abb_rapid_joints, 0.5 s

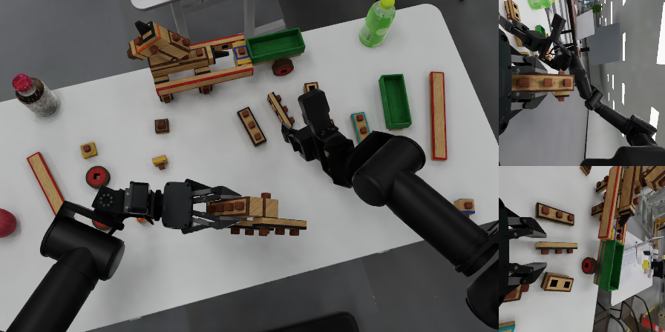R joints -30 -26 43 -78 -53 37 -22, 586 -152 51, 69 17 -70, 24 -97 0, 45. L joints -46 40 -78 -71 57 -31 -69, 397 34 232, -28 -96 -5, -95 28 -10, 31. Camera 239 46 1045, 27 -7 -96, -25 -97 0
T_ROB_R: MoveAbsJ [-30.3,-26.4,43.4,-78.0,-53.3,36.8,-22.0], vmax, fine, tool0;
T_ROB_R: g_MoveTo 45.1;
T_ROB_L: MoveAbsJ [-46.1,39.8,-77.6,-71.1,57.0,-31.2,-69.4], vmax, fine, tool0;
T_ROB_L: g_MoveTo 31.3;

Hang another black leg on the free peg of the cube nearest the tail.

T_ROB_R: MoveAbsJ [-34.0,-21.2,45.5,-66.2,-49.6,32.4,-17.1], vmax, fine, tool0;
T_ROB_R: g_MoveTo 45.4;
T_ROB_L: g_MoveTo 0.0;
